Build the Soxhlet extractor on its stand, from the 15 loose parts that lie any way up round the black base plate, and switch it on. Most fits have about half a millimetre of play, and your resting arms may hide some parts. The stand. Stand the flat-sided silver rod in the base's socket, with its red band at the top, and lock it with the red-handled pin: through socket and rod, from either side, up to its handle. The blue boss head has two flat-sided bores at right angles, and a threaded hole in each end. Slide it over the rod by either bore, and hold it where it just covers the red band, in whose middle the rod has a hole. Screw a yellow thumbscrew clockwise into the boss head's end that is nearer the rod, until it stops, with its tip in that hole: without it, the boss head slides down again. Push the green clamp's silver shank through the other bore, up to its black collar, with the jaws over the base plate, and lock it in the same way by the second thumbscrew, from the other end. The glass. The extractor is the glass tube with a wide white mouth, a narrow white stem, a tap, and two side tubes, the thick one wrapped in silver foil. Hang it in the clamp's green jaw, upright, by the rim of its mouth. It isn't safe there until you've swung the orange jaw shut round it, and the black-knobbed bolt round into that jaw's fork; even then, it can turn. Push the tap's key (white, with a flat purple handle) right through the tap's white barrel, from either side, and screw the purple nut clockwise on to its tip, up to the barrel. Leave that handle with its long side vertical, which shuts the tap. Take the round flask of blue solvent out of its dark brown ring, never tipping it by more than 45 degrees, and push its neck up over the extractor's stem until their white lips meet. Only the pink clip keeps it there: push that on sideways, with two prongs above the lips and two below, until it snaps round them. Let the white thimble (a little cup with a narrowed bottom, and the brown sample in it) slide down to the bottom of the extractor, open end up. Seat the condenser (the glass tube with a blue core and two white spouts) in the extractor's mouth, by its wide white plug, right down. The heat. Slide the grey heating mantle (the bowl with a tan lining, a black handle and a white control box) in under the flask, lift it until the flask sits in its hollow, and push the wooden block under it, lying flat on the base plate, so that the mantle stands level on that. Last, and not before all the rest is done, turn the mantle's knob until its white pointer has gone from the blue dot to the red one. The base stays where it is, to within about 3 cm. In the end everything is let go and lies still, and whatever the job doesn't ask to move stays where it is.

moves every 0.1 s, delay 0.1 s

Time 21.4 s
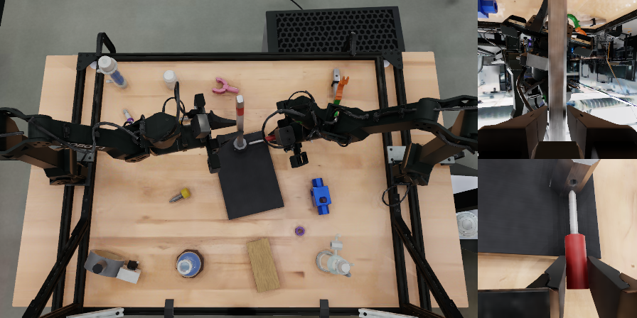C578 R520729316434575506476472593014 L500688310595518524476501597018

L500504500
L500505500
L499506500
L499506500
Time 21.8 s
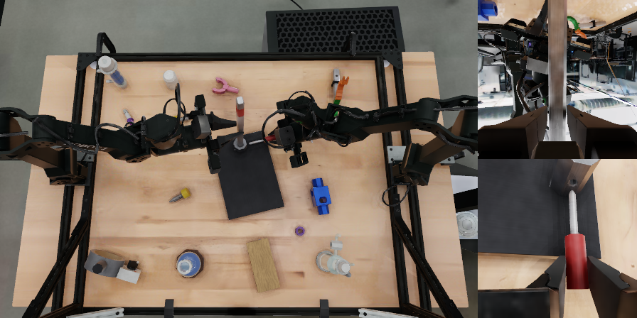C578 R520729316434575506476472593014 L500689310595518524475501597018

L500506500
L500506500
L500507500
L500506500
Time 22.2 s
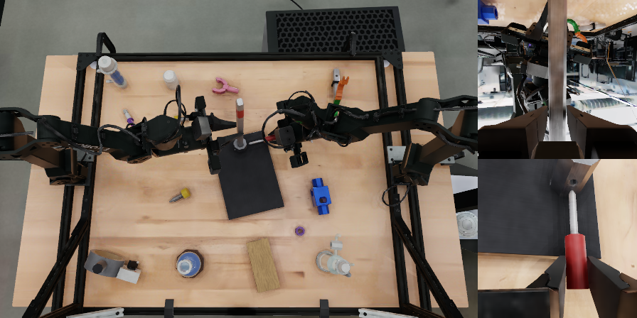C578 R520729316434575506476472593014 L500691310595518524475501597018

L500506500
L500504499
L499503499
L499503500
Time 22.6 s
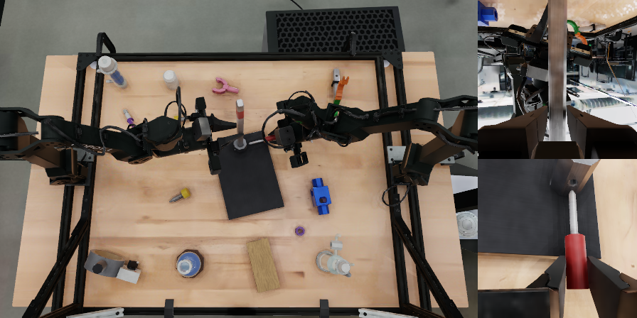C578 R520729316434575506476472593014 L500692310596517524475501597018

L500503500
L500502500
L500502500
hold
L500500500500501500514
L500500499500501500507
L500500499500500500505
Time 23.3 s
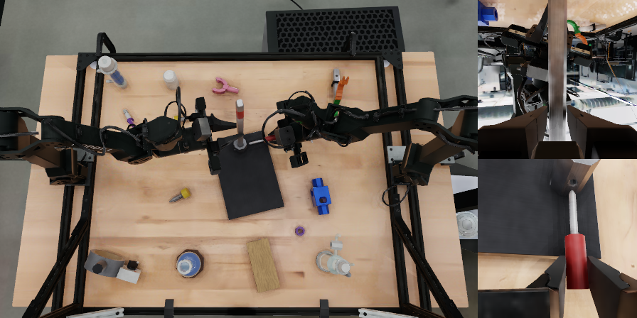C578 R520729316434575506476472593014 L500693310596517523476501597026

hold
hold
hold
hold
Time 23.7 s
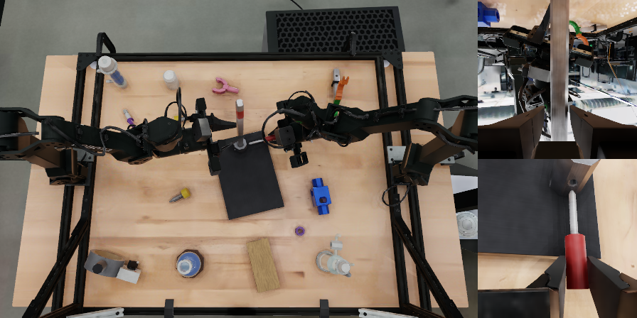C578 R520729316434575506476472593014 L500693310596517523476501597025

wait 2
R498500500 L500500500500500500475
R496501500 L500499500500500500475
R494501500 L500500501500500500483
R496501500500501501490 L500499500500500500483
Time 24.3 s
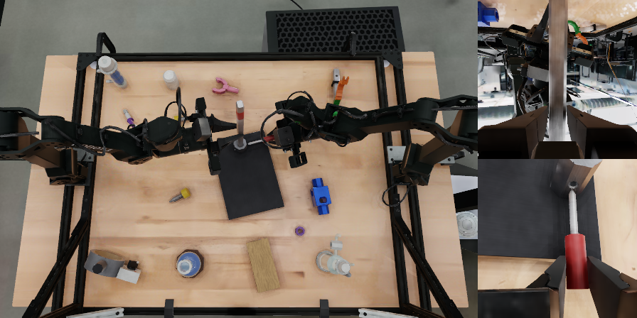C578 R519729316434575505476472593014 L500693310596517524476501597018

L500499500500500500483
hold
hold
hold
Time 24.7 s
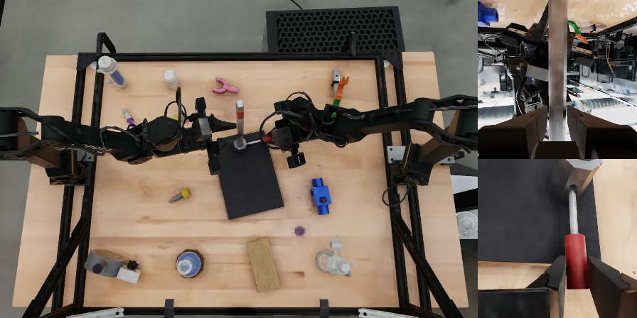C578 R519729316433574506477471593014 L500693310596517524476501597018

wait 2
R491500498
R482498496
R480498495
R481496495
R500500500500500500490
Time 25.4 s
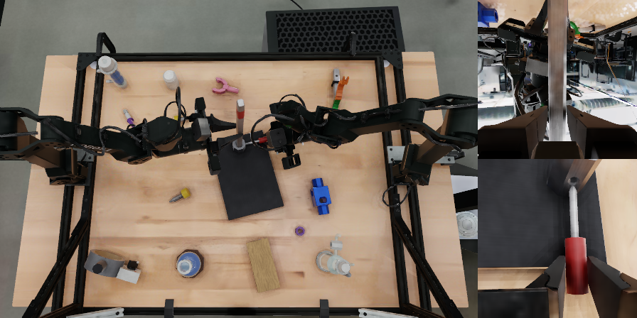C578 R517732317438578508478472593014 L500693310595517524475501597018

R500500500500500500490
R505505501
R503503501
R502502500
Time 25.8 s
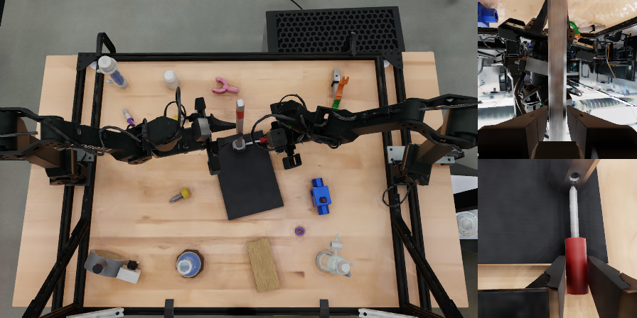C578 R517732317438578509478472593015 L500693310595517524475501597018

R501502499
R501500499500500498490
R501498499500500497490 L500500500
R501496499501500496490 L499500499
R501495500501500497490
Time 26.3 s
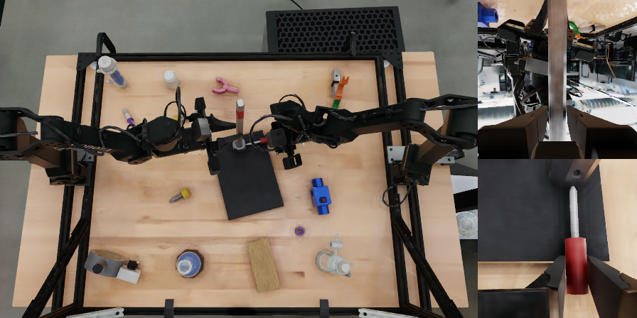C578 R518732316441581508476473593015 L500693310595517524475501597018

R500494500501500497490 L499500499500499499490
R499494500501501497490
R500495500 L499500499
R499495501
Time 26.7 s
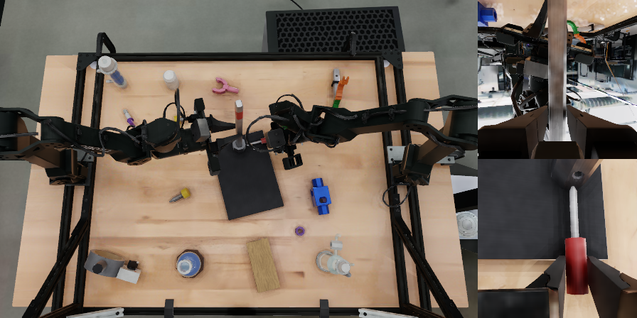C578 R518731316445583510475473593015 L500693310595517525475501597018

R499497501
R499498500
R499499499
R499499499
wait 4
R499498500
R498496500
R496497500
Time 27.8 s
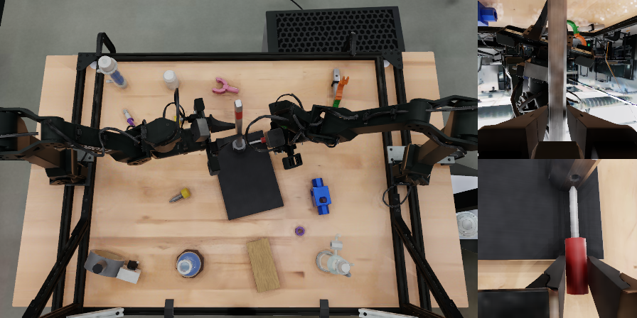C578 R518729316445583510476472593015 L500693310595516525475501597018

R495499499
R495500499
R496500499
R495500499
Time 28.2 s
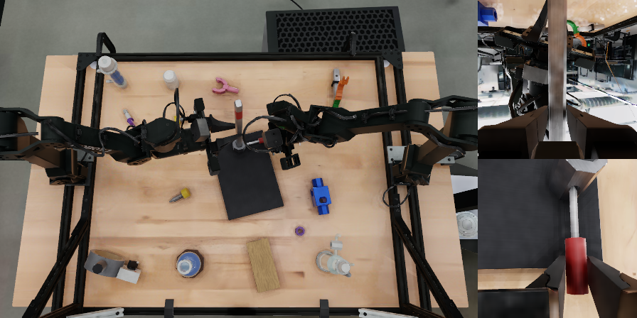C578 R516729316445583510476472593015 L500693310595516525475501597018

R495500499
R497501499
hold
hold
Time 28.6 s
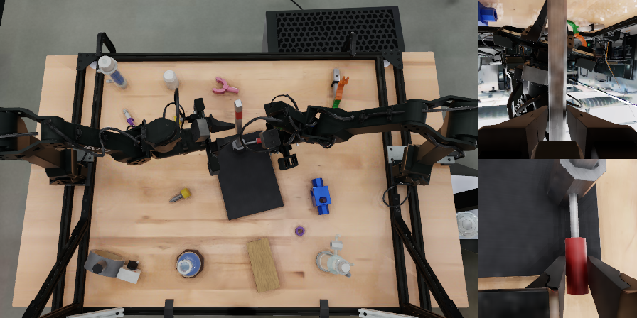C578 R515729316445583510476472593015 L500693310595516525475501597018

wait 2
R498500499
R496500499
R494500499
R494501498
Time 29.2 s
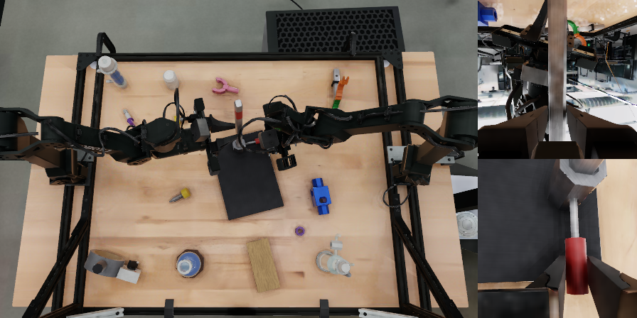C578 R513729315444583510476472593015 L500693310595516525475501597018

R492500497
R491500497
R494501498
R495501498
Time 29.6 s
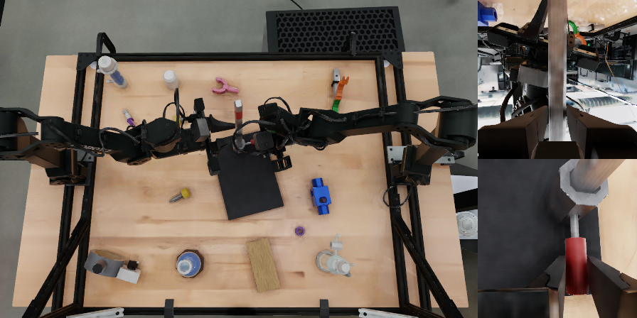C578 R510729314444582511476472593015 L500693310595516525475501597018

R494500498
R494501498
R497501499
R497501499
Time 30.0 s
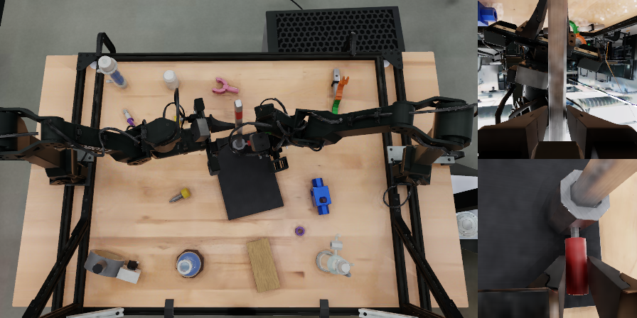C578 R508729314444582511476472593015 L500693310595516525475501597018

R496501499
R495500498
R496501498
R497501499
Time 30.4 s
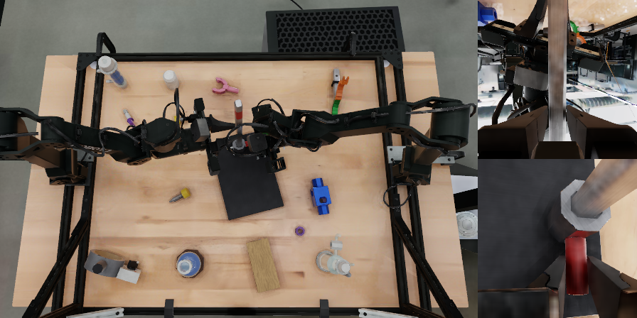C578 R507729313445583511476472593015 L500693310595516525475501597018

hold
hold
hold
hold
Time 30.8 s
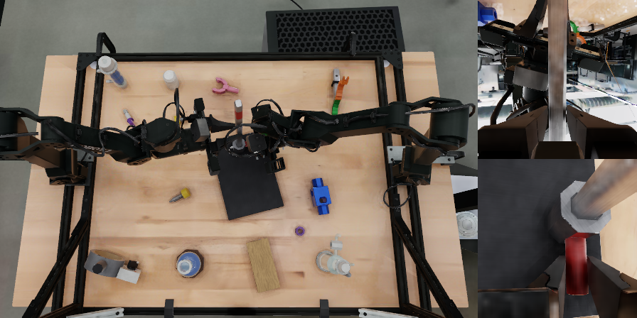C578 R507729313445583511476472593015 L500693310595516525475501597018

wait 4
R499501500500500499540 L500500500499500500533
R500501500500500499540 L500501500499500500533
R500501500500500500540 L500499500500500500527
R500500500500500500525 L500500500501500500508
R499499500500500500512
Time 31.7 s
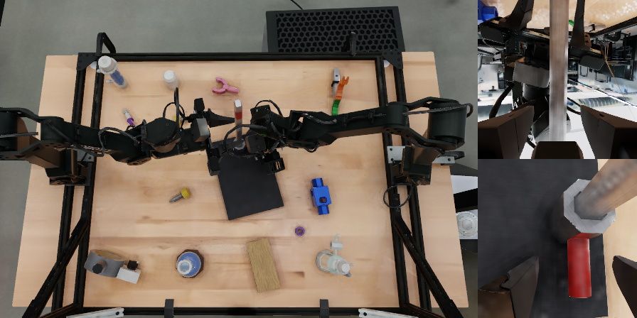C578 R506730313446583511476472593062 L500692310596516525475502597049

hold
hold
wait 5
R504495500 L494499499
R508490499 L489498498
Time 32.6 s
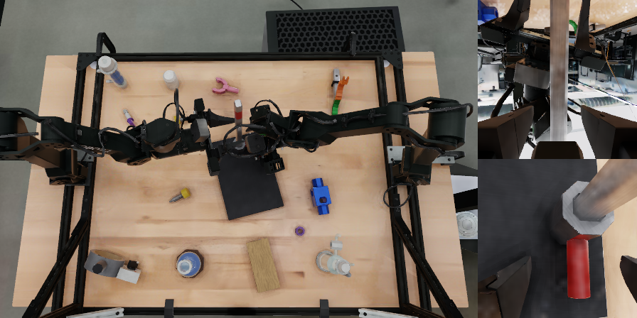C578 R506729313446583511476472593066 L499693309596516524475502597049

R509489498 L486498497
R509489499 L486498497
R509489499 L486499496
R508488498 L487498496
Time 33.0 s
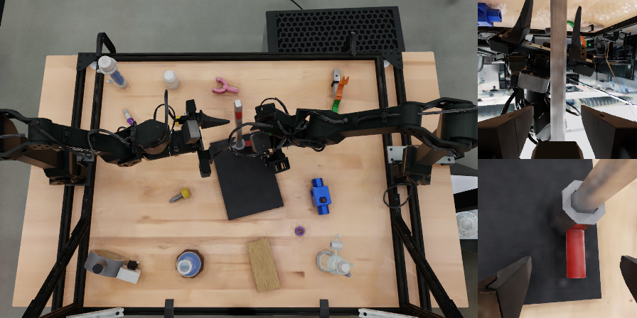C578 R510724313446583511476472593066 L493692308596516524475501597049

R509491496499498498500 L487500499500500502500
R512495495497496496500 L487503502500499503500
R512496494497496496500 L487504504500499503500
R511497493497494495500 L488506505501499503500
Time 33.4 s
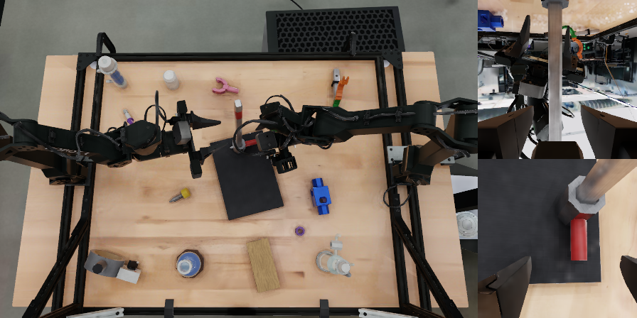C578 R514721311448585507472476593066 L489692308595519525475501597049

R511499493497493494500 L489507505501499504500
R512501492496492494500 L490508505501499504500
R513502492496492494500 L490508505500499504500
R512502492497491494500 L490509506501500505500
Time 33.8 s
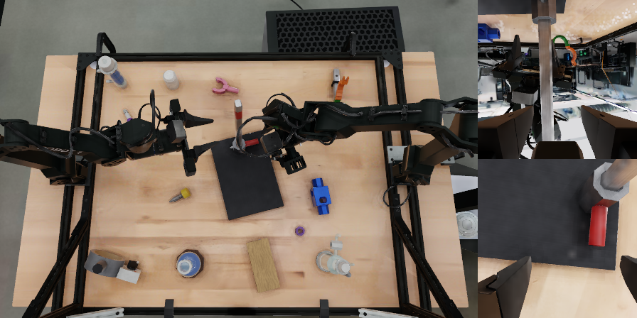C578 R518721308455589498462483591066 L484695310593524527473498596049

R512502492497491494500 L490509506501500505500
R512501492497490495500 L491509506501500505500
R513502491497489495500 L491509506500500506500
R512502491497488495500 L491509507500500506500
